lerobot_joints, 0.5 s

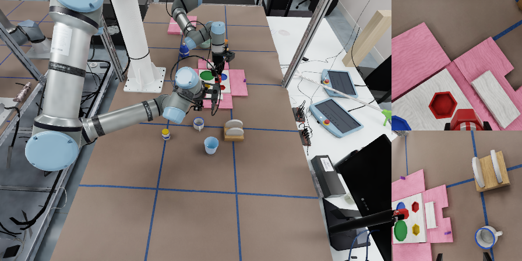R joints 64 -102 119 -42 138 74, 405 -444 276, 19 46 -86, -12 -86 -49, 55. L joints -32 -149 -72 -107 -111 -41, 504 -89 116, 9 -24 -97, -53 -83 16, 45. Camera 401 -1120 1004, -2 56 -83, 100 4 0
{"right_j1.pos": 63.8, "right_j2.pos": -101.8, "right_j3.pos": 119.1, "right_j4.pos": -42.5, "right_j5.pos": 137.8, "right_j6.pos": 73.7, "right_grip.pos": 62, "left_j1.pos": -32.1, "left_j2.pos": -149.4, "left_j3.pos": -71.5, "left_j4.pos": -106.7, "left_j5.pos": -110.8, "left_j6.pos": -41.0, "left_grip.pos": 52}

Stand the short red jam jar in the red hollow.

{"right_j1.pos": 68.5, "right_j2.pos": -95.8, "right_j3.pos": 130.0, "right_j4.pos": -103.1, "right_j5.pos": 130.3, "right_j6.pos": 30.0, "right_grip.pos": 63, "left_j1.pos": -32.7, "left_j2.pos": -159.5, "left_j3.pos": -53.7, "left_j4.pos": -98.7, "left_j5.pos": -111.9, "left_j6.pos": -37.3, "left_grip.pos": 5}
